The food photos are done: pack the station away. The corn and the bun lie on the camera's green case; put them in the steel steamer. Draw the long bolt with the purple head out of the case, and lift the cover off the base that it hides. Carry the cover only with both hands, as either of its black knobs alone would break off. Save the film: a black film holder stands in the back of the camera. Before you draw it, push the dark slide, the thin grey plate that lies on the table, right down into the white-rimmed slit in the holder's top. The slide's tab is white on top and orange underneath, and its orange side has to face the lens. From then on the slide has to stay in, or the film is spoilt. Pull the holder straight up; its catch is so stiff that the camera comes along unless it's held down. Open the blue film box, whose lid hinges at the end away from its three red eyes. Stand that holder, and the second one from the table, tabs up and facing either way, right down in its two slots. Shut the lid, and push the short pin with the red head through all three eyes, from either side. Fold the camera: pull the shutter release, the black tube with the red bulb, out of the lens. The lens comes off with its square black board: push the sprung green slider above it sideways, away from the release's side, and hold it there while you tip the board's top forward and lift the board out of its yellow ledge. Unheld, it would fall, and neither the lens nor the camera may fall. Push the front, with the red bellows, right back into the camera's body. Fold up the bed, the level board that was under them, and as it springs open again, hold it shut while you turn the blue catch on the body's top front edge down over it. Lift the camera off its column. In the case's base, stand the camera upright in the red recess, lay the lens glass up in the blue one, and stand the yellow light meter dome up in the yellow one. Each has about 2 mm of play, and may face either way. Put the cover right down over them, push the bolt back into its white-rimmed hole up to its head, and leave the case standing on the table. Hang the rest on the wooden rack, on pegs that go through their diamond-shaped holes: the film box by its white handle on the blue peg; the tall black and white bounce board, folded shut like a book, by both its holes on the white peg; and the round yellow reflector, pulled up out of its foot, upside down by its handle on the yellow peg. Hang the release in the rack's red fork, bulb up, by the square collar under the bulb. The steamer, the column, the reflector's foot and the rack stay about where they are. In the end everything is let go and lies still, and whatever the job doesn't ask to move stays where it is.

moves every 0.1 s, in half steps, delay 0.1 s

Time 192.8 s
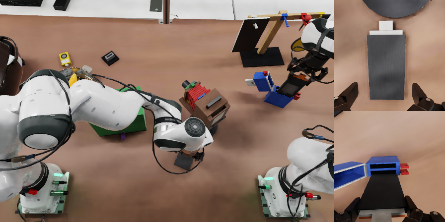C565 R646717382495599486591499458077e619603285 L524764311501600500591499459089e424630310

R498512514
R498512514
R498512514
R498510512
R498508510
R500504508
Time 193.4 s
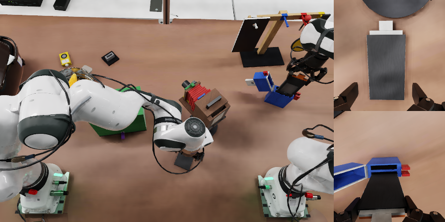C565 R645718383495599487591499459077e619603285 L524764311501600500591499459089e424630310

R500500506
R500496506
R500494504
R500496504
R500496502
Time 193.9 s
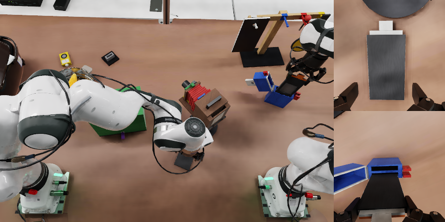C565 R645719383494599487591500459077e620603286 L524764311501600500591499459089e424630310

hold
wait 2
R500498496
R500500496498498498490
R502500494
R500500494
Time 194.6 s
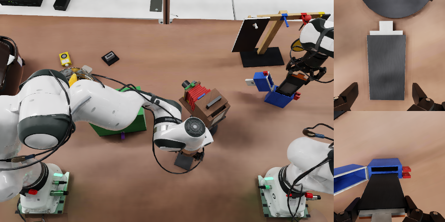C565 R646719384495599487591499459077e620603287 L524764311501600500591499459089e424630310

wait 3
R500504498
R500510500
R500514500
R500518500
R500516500
R500516500
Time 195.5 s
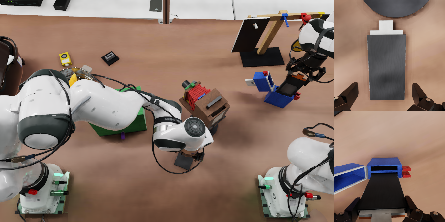C565 R645719383495599486591499459077e621603287 L524764311501600500591500459089e424630310

R500516500
R500516500
R500516500
R500516500
R500516500
R500512498
R500506498
R502498498
R500492498
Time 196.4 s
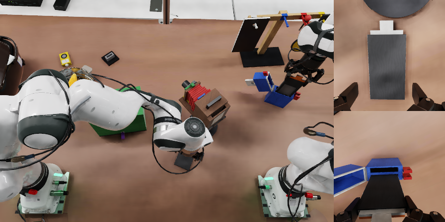C565 R645722384495599485591499459077e622603288 L523763311501600500591500459089e424630310

R500492498
R500492498
R500492498
R500492498
R500492498
R500494498
R500496496
R500498496
hold
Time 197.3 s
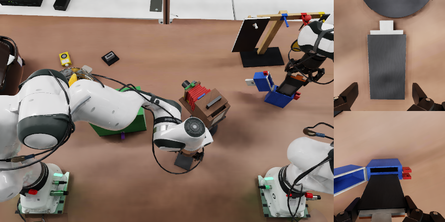C565 R646721384496599486591498459077e621603288 L523763311501600500591500459089e424630310

hold
R498508500
R498516500
R498528500
R498538502
R500548504
R498554506
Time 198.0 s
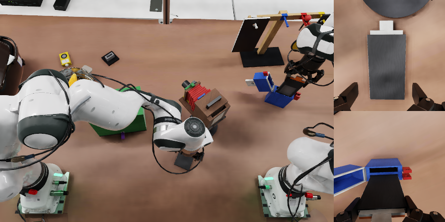C565 R646723383496599487591498459077e621603288 L524763311501600500591499459089e424630310

R498560508
R500564510
R500572510
R500572512
R500564510
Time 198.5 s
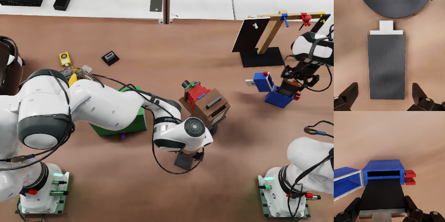C565 R645732382496599487591499459077e623604291 L524763311501600500591499459089e424630310

R500558510
R502550510
R502546512
R500542510
R500536510
